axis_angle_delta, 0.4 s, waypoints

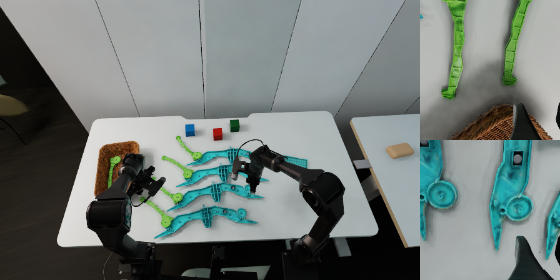R 282 -144 120, 3 0 -100, 97 -24 3, 30. L 255 327 143, -7 13 -99, -84 53 13, 30. Camera -147 49 1095, 56 -2 -83, -6 -100 -2

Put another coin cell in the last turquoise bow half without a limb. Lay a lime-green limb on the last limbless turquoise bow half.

right position: -0.6 -0.4 0.2; rotation: -0.20 0.95 -0.26 1.9; gripper: 3.1
left position: 0.0 0.0 0.0; rotation: -0.05 0.79 0.61 0.3; gripper: 3.1
